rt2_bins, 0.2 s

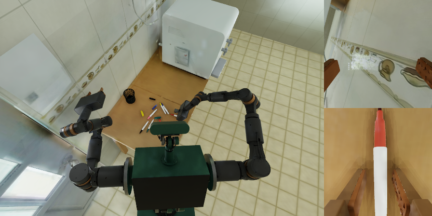R 477 -116 15, 12 33 -94, 93 -37 -1, 24. L 449 393 418, 94 0 -34, -11 94 -31, 72. Camera -119 46 1204, 49 -3 -87, -5 -100 1

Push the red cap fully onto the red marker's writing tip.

0 128 128 128 128 128 128 171 128 128 128 128 128 128 0
